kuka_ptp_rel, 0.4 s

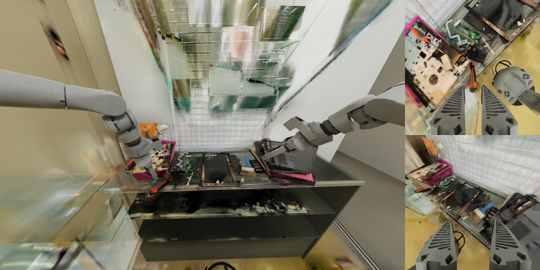R joints -32 -83 8 -114 62 -73 40, 554 -318 231, 50 40 -77, 61 -79 -1, 119. L joints -94 59 146 -116 -102 62 3, 509 296 138, 26 -1 -96, -67 -72 -17, 50. Base. Camera 52 26 572, 91 1 -41, 0 -100 -2

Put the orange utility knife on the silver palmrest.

R: GRIP(118.9)
L: PTP_REL {A1 0.87, A2 -2.27, A3 2.61, A4 0.62, A5 -1.28, A6 -3.92, A7 1.56}
L: GRIP(52.0)
